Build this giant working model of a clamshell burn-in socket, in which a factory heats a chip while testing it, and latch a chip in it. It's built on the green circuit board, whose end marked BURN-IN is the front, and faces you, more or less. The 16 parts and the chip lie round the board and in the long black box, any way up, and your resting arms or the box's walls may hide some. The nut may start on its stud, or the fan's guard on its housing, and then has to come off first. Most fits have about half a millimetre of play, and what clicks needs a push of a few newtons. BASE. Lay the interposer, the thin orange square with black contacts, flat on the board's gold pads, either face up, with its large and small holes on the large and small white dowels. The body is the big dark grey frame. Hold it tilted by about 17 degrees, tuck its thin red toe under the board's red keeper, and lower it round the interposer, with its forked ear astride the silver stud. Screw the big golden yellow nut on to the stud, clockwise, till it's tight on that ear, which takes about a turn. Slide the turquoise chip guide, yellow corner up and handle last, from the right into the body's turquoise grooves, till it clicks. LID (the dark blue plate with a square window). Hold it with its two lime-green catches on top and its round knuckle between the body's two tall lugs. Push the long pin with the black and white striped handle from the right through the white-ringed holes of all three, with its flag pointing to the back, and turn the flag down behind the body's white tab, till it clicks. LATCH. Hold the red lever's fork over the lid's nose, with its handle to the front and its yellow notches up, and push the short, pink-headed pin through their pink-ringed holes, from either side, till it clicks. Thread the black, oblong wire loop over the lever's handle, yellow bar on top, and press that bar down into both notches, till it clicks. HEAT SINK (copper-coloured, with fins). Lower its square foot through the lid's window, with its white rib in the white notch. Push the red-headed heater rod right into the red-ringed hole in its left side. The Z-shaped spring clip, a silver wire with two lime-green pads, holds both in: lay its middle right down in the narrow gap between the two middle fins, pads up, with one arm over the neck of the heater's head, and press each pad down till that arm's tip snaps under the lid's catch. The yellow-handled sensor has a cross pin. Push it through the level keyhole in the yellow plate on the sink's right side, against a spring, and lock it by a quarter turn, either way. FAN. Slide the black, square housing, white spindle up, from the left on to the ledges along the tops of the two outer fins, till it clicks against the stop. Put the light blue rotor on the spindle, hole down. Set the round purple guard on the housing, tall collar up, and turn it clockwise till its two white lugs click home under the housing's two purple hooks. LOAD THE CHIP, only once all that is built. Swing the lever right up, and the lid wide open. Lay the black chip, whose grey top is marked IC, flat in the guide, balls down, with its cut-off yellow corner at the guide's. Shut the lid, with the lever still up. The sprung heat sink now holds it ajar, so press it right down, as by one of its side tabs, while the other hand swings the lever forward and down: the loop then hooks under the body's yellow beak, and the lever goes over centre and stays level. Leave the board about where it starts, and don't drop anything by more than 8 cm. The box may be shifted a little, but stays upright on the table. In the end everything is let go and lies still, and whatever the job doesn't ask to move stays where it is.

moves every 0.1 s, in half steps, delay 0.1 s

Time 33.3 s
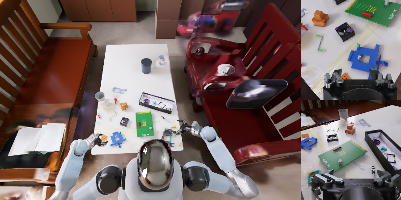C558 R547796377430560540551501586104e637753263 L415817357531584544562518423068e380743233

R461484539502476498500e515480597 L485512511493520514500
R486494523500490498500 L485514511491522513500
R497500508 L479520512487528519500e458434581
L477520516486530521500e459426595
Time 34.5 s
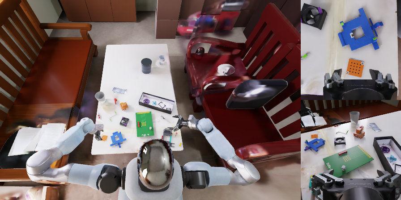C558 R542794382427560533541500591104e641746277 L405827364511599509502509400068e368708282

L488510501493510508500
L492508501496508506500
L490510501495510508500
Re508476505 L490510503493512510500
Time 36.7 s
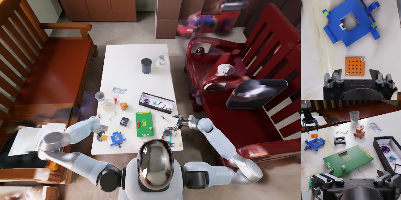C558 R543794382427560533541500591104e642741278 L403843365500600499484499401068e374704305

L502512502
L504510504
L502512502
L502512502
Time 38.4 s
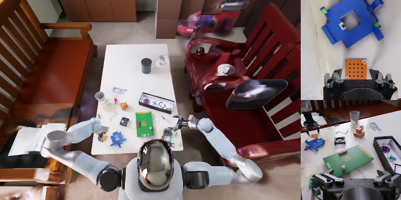C558 R543794382427560533541500591104e642741278 L403847365500600500484500401068e375706308

hold
L500498500
hold
L500498500500500500460
L500496500500500500460
L500498500500500500460
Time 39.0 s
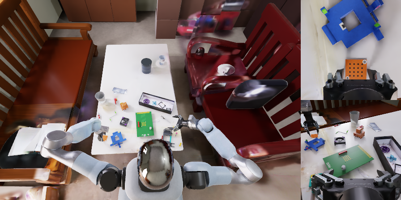C558 R543794382427560533541500591104e642741278 L403847365500600499484499401055e375706308

L498500498500500500460
L498500498500500500460
L498500498500500500460
hold
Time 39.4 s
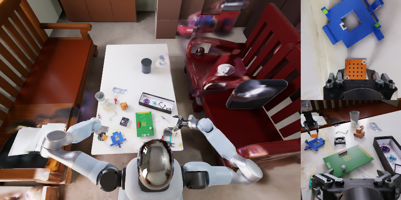C558 R543794382427560533541500591104e642741278 L403847365500600500484500401053e375705306

hold
L502466500
L502430500
L531438518502512498490
L558462528502524498490
L556478522502522500490
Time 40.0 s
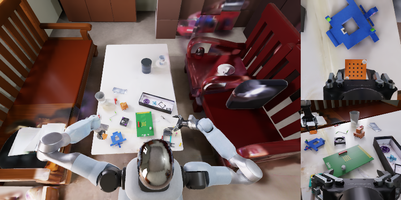C558 R543794382427560533541500591104e642741278 L406838366501600499479499402053e374702304

L556486524502522500490
L564494525500526500490
L566496525500526500490
L564498523500526500490
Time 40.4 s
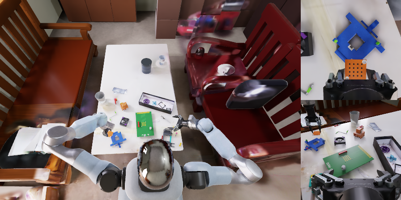C558 R543794382427560533541500591104e642741278 L418835371500600500463500407053e379700313

L568498523500528500490
L564498525500526500490
L562498525500526500490
L564498527500526500490
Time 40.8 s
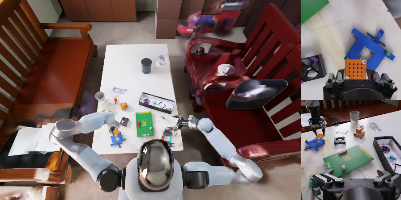C558 R543794382427560533541500591104e642741278 L431834375500600499446499416053e386698323

L562498525500524500490
L560500525502524500490
L564500527500528500490
L564498525500526500490
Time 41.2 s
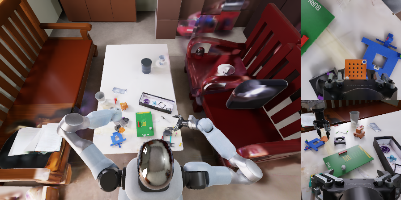C558 R543794382427560533541500591104e642741278 L443834379500600499431499428053e394698332

L562496527502524500490
L564498525500526500490
L562498525500524500490
L562498527500524500490
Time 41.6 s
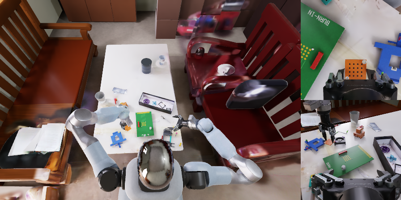C558 R543794382427560533541500591104e642741278 L456833384500600499418499442053e403698340

L566498527500526500490
L564498527502524500490
L562498525502524500490
L566500525500528500490
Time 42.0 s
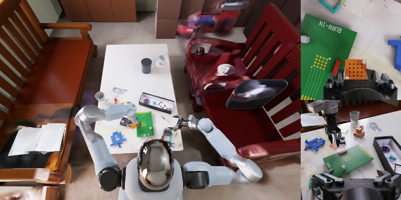C558 R543794382427560533541500591104e642741278 L468833388499600500409499458053e413699346

L564498527500526498490
L560498527500522498490
L556498524500520500490
L553500520500518500490
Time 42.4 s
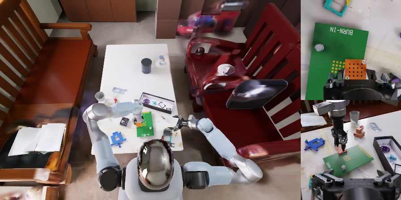C558 R543794382427560533541500591104e642741278 L480833393500600499403499475053e423700351

L541500519502516500490e523522512
L523500512502508500490e504522506
L520510504500504498490
L514518505
